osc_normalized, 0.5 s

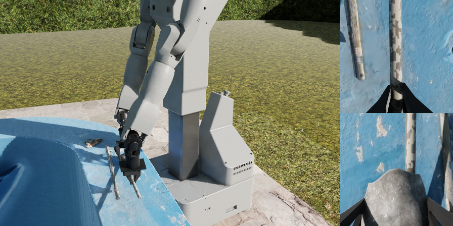R 324 -14 36, 20 54 -81, 94 -34 1, 71. L 436 232 69, -8 -18 -98, -93 36 1, 13. Base. Camera 1107 1472 884, -53 -77 -34, -82 57 0

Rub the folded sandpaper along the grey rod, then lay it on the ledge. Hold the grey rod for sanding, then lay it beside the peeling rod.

[0.034, 0.041, -0.002, -0.017, 0.020, -0.014, -0.43, 0.019, 0.054, 0.005, 0.020, -0.012, 0.011, 1.00, 0.000, 0.000, 0.000]
